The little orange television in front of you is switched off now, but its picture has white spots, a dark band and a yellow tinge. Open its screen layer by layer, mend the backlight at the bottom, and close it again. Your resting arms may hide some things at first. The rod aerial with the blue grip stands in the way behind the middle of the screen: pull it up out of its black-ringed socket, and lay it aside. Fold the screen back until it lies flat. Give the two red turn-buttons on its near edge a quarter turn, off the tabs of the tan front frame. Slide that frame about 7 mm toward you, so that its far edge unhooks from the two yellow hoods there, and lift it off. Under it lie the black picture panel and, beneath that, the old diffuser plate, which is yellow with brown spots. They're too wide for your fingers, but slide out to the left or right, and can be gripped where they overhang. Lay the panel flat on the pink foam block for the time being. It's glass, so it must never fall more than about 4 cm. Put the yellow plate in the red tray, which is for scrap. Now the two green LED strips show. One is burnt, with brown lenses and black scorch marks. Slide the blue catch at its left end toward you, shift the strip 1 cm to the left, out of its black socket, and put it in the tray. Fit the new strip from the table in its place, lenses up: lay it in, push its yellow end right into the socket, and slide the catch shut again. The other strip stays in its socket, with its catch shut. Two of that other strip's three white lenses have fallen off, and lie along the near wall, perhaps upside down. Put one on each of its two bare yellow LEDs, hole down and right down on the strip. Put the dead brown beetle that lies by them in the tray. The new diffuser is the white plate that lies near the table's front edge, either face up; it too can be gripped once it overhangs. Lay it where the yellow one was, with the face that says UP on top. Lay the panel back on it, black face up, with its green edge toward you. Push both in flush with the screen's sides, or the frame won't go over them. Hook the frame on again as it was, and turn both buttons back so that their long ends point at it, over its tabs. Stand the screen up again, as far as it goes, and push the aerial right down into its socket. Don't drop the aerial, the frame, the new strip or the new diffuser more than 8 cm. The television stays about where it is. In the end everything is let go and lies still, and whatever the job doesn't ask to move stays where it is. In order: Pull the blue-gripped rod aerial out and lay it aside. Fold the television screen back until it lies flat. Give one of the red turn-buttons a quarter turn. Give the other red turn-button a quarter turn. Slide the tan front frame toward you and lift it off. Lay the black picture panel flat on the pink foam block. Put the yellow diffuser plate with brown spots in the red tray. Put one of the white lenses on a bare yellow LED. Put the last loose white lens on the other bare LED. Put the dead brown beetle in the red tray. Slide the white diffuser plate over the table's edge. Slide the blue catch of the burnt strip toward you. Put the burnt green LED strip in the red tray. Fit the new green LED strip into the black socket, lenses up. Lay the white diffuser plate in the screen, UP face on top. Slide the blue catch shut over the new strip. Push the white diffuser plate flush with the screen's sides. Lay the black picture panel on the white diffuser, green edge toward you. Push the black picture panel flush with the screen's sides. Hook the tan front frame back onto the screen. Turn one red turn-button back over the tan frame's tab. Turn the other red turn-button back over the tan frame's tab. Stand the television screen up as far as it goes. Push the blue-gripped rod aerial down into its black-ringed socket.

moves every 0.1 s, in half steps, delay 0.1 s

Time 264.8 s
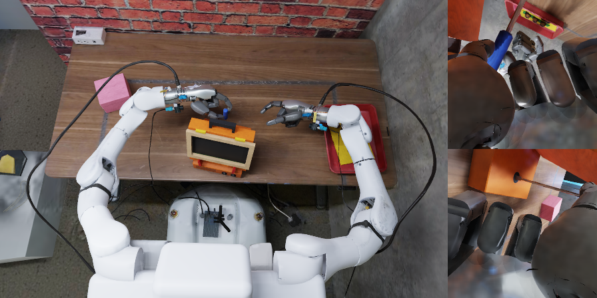C571 R550765373410524464513435425082e617727277 L510754374569545443564499577015e413734308

L499504497500500500519
L499494502
L499492502
L502490501
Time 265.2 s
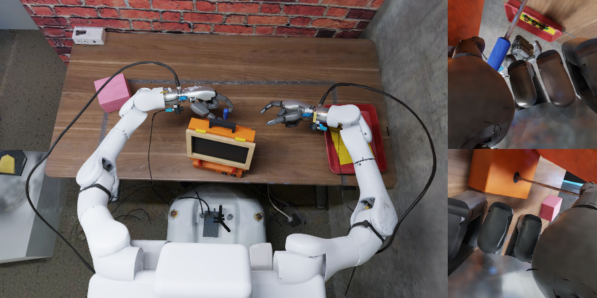C571 R550765373410524464513435425082e617727277 L510756374568546443564501577035e413734308

L502490501
L502490501
L501490503
L490490511
L479490520
L470488528501498498523
L469486530501498498523
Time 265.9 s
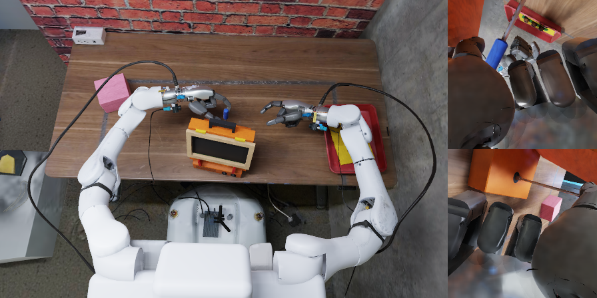C571 R550765373410524464513435425082e617727277 L506757376568546442564502577046e415733310

L467482531503500499512
L467478529
L472476529
L483480520
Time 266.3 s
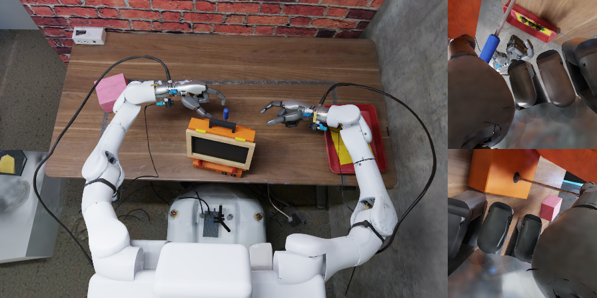C571 R550765373410524464513435425082e617727277 L500756380567546442565502576057e418730313

L489484515
L487484513
L485482514
L487482515
